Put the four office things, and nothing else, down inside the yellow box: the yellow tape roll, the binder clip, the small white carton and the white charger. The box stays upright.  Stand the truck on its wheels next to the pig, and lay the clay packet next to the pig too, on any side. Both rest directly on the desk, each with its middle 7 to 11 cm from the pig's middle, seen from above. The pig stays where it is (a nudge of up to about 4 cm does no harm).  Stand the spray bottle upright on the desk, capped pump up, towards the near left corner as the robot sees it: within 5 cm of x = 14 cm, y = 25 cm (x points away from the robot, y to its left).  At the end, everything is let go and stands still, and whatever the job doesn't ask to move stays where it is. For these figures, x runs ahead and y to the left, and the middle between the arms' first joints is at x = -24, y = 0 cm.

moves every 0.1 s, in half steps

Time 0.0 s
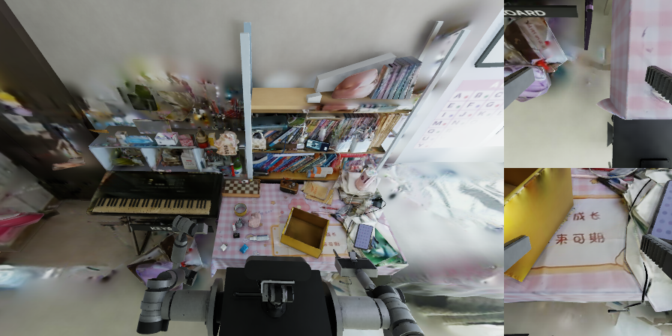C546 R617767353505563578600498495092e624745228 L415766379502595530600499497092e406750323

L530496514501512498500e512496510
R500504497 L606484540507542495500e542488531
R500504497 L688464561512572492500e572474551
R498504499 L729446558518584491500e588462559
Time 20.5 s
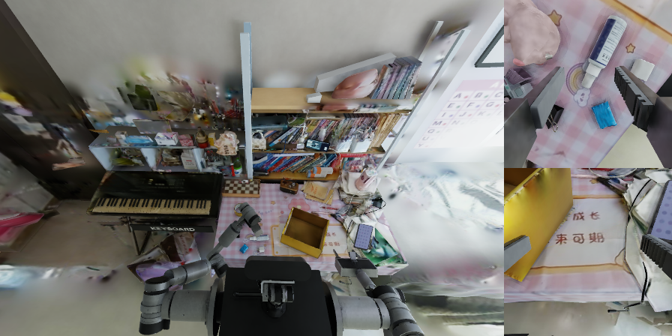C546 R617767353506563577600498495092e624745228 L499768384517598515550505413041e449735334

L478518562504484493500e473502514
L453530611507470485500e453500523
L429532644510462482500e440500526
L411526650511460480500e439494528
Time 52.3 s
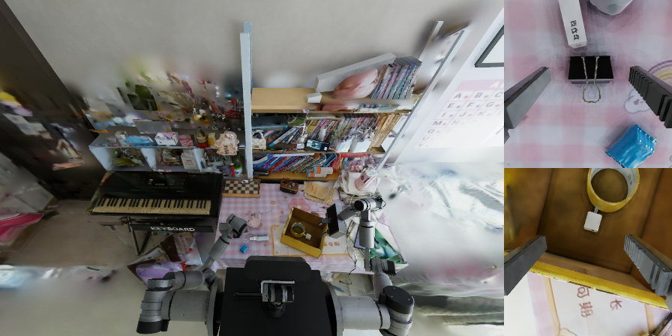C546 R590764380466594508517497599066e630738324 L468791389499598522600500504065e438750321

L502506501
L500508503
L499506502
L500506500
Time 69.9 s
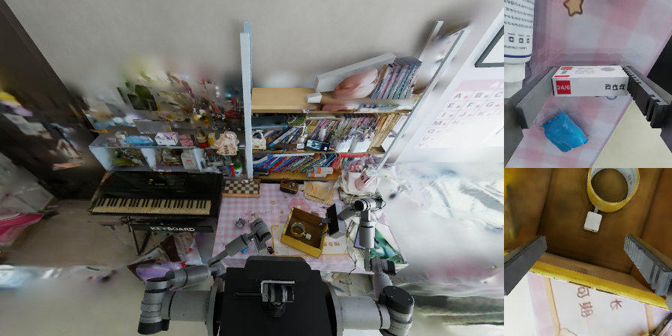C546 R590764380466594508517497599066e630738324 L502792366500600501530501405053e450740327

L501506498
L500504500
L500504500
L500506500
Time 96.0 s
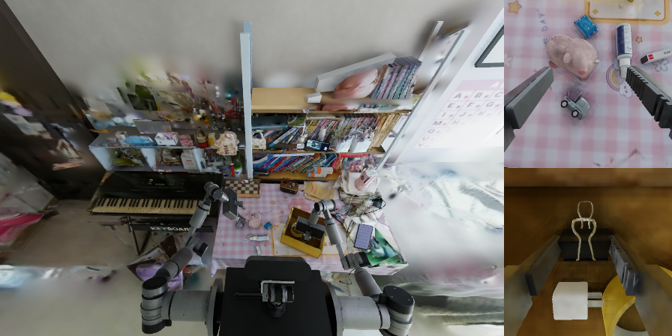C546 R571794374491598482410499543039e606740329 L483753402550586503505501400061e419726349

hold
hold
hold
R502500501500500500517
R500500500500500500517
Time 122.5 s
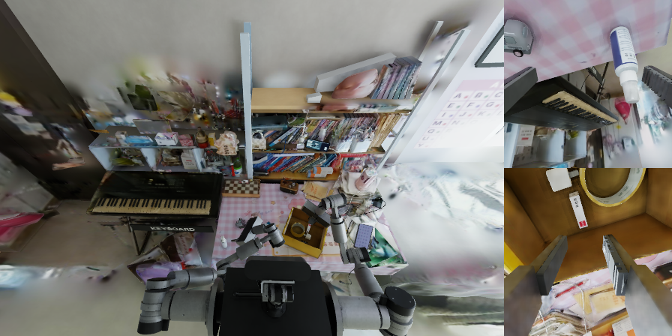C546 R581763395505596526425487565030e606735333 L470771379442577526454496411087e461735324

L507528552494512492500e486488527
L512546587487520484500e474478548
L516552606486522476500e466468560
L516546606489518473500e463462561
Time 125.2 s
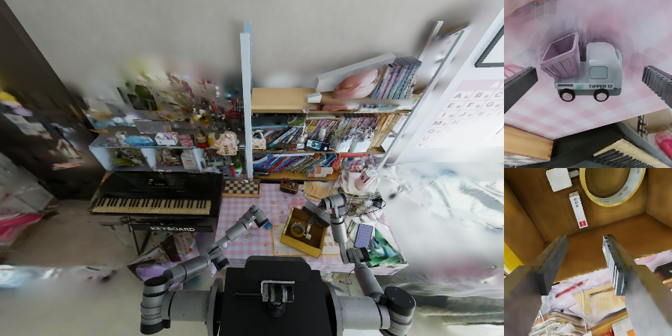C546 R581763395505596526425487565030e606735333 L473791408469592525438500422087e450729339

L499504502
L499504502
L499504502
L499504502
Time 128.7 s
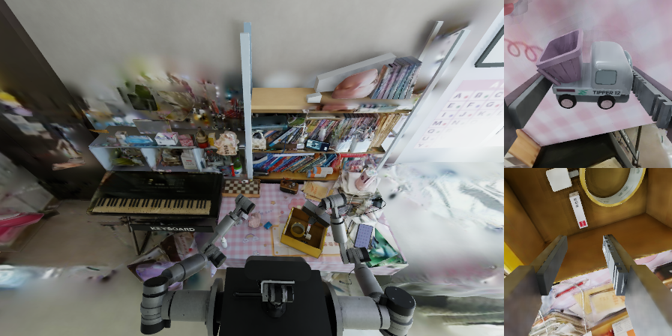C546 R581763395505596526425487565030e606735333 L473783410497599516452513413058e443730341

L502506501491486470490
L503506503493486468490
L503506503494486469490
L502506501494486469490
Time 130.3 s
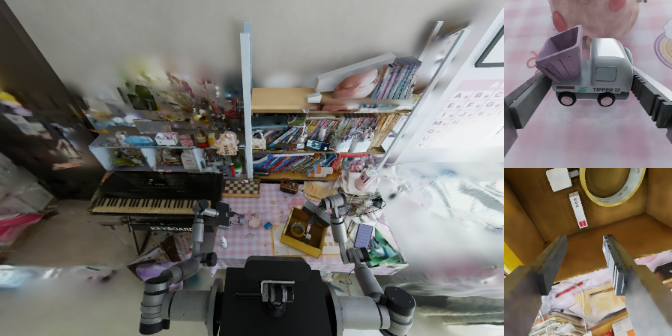C546 R581763395505596526425487565030e606735333 L476787411577562513508511401058e428742332

L500504503494486469490
L502504501493486468490
L502502501493486468490
L502502501494488469490
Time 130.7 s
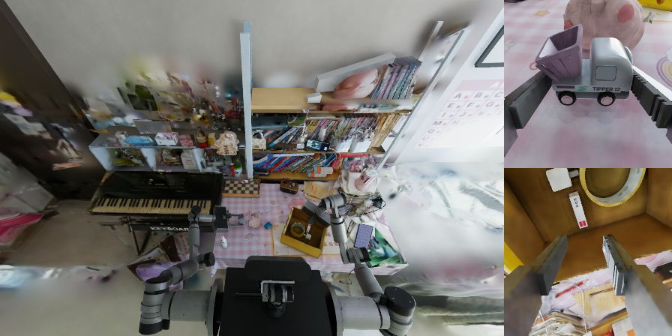C546 R581763395505596526425487565030e606735333 L477788411588543519520503402058e426744330

L502506501495494483490
L500506503
L502506501
L502504501
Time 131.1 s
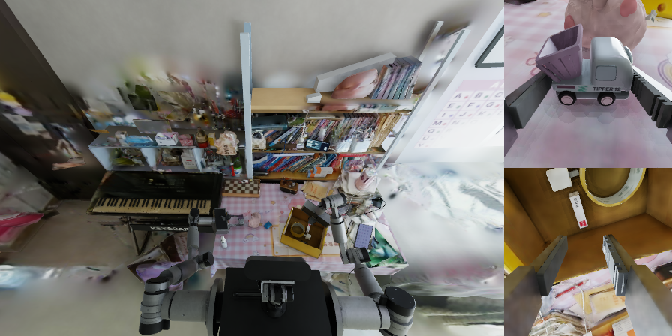C546 R581763395505596526425487565030e606735333 L477790411590539520522500402058e425744330

L500504500
L499504502
L500504503
L502504501
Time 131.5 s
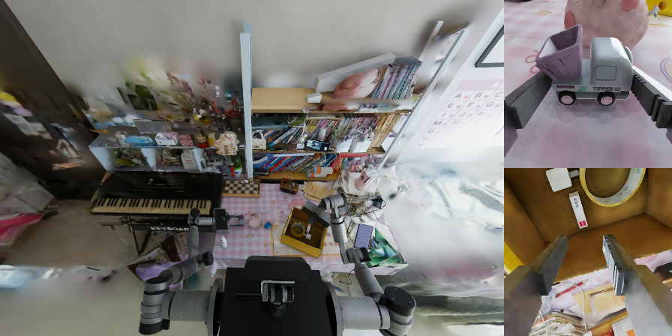C546 R581763395505596526425487565030e606735333 L477791411590539520522500402058e424744330

L500504500
L500504500
L502504501
L502504501
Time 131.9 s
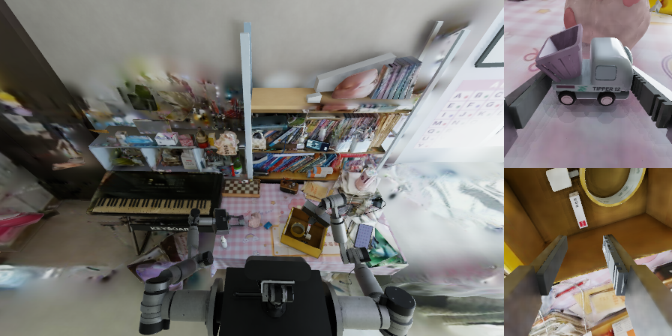C546 R581763395505596526425487565030e606735333 L477792411590539520522500402058e424744330

L500504500
L500504500
hold
hold
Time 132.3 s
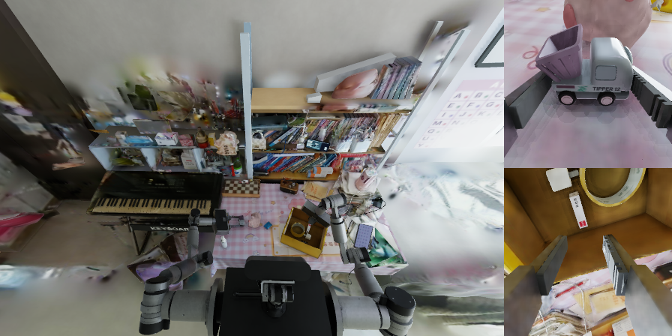C546 R581763395505596526425487565030e606735333 L477792411590539520522500402058e424744331

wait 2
L500502500
L502504501
L499504502
L500504500
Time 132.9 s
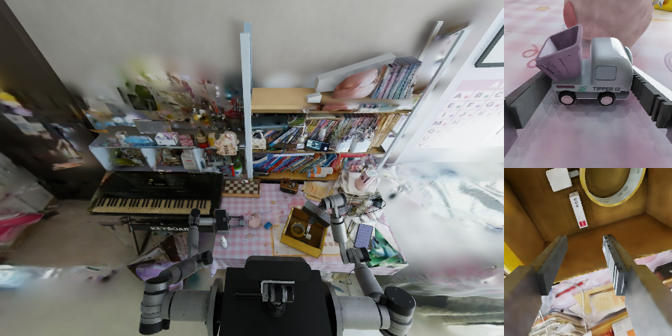C546 R581763395505596526425487565030e606735333 L477793411590539520522500402058e424744331

L500504500
L500504500
L500506500
L500506500
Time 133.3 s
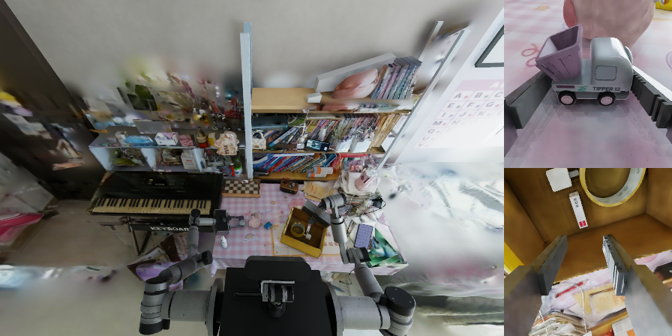C546 R581763395505596526425487565030e606735333 L477794411590538520522500402058e423743331

L500506500
L500504500
L500506500
L500506500
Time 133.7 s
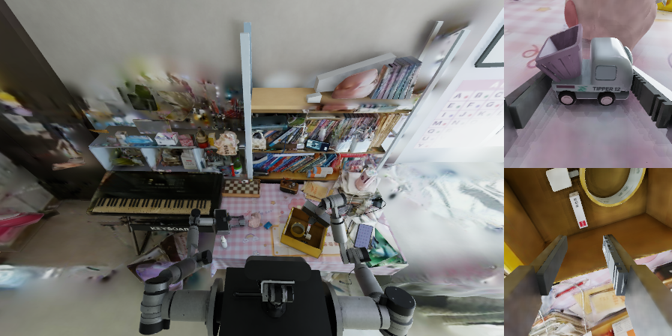C546 R581763395505596526425487565030e606735333 L477794412590538520522500402058e423743332

L500506500
L500506500
L498506499
L500500500
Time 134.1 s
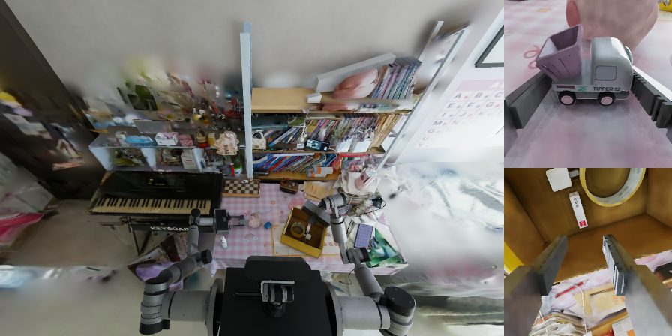C546 R581763395505596526425487565030e606735333 L477794412591537520522500402058e423743332

L500500500
hold
hold
hold
L500502500500500500522
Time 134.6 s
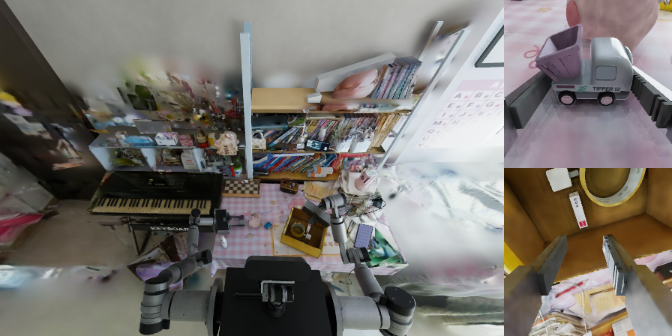C546 R581763395505596526425487565030e606735333 L477794412590538520522500402061e423743332

L500500500500500500522
L500500500500500500514
hold
L485490496
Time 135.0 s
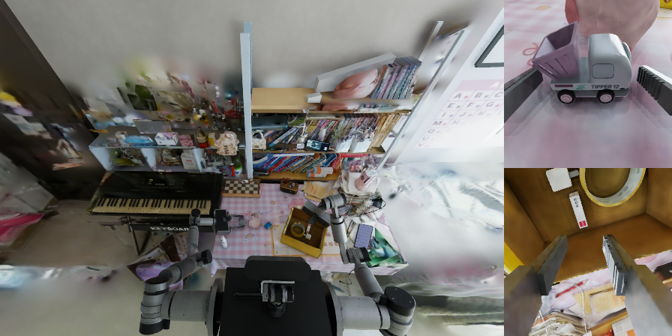C546 R581763395505596526425487565030e606735333 L477794412590538520522501402079e422743332

L472480493
L452464489
L435450485
L438444488
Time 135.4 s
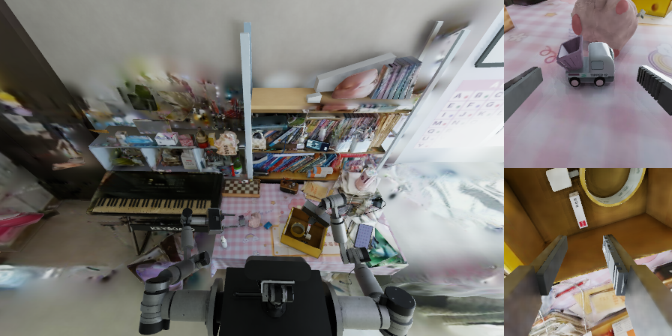C546 R581763395505596526425487565030e606735333 L465786410590539520522500402079e420745330

L446440487
L472466493
L494494498
hold
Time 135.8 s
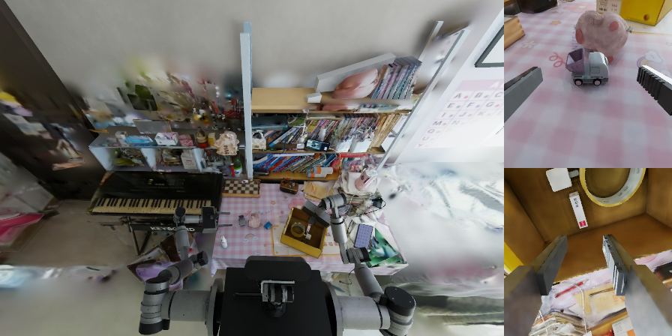C546 R581763395505596526425487565030e606735333 L460779408590539520522500402079e418745329

hold
hold
hold
hold
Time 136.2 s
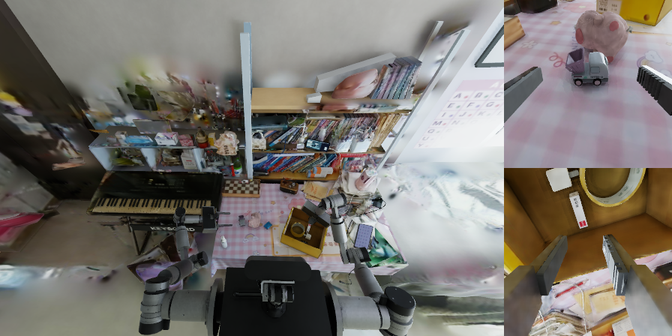C546 R581763395505596526425487565030e606735333 L460779408590539521522500402079e418745329

hold
hold
hold
hold
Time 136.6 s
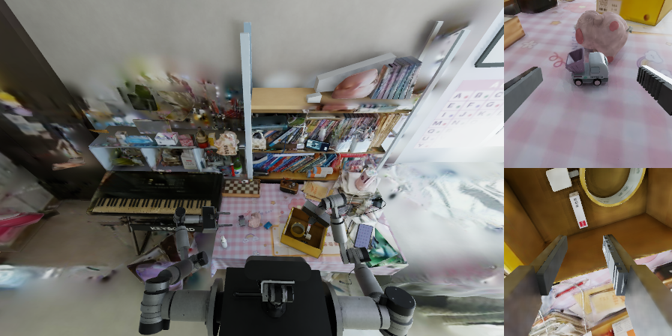C546 R581763395505596526425487565030e606735333 L460779408590538521522500402079e418745329

hold
hold
hold
hold
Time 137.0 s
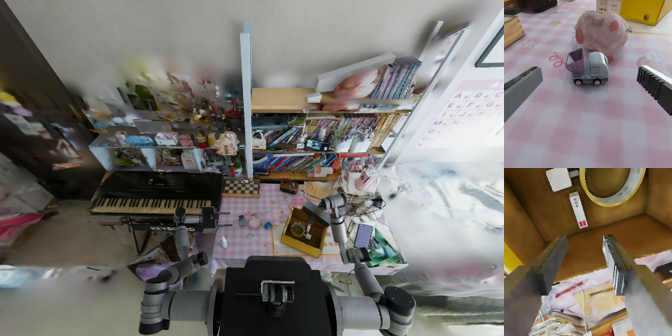C546 R581763395505596526425487565030e606735333 L460779408590538521522500402079e418745329

done
